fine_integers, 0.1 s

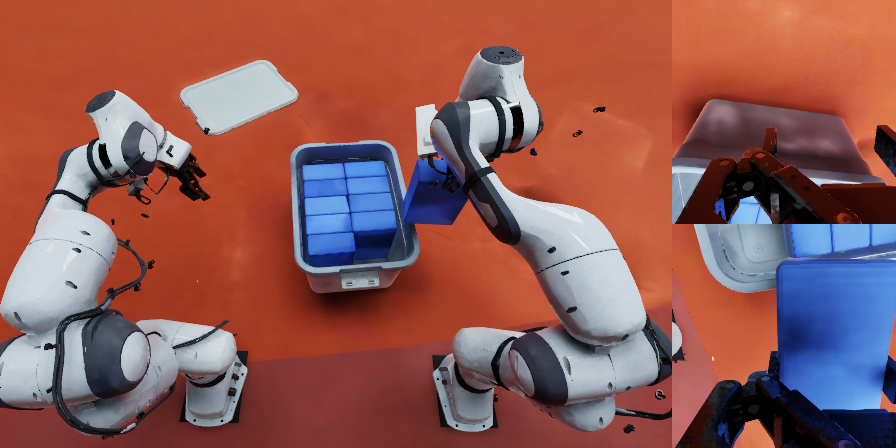R 396 -242 513, 6 -2 -100, 100 -3 6, 71. L 417 397 406, 12 -29 -95, 95 33 2, 77. Camera -179 42 1210, 52 -1 -86, 2 -100 3
39592,-24234,51258,22127,21475,434,7115,41703,39742,40577,16646,23248,-2403,7692

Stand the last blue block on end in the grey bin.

36763,-18935,51299,21496,22165,613,3163,43351,44945,41934,16329,23314,-2695,7725
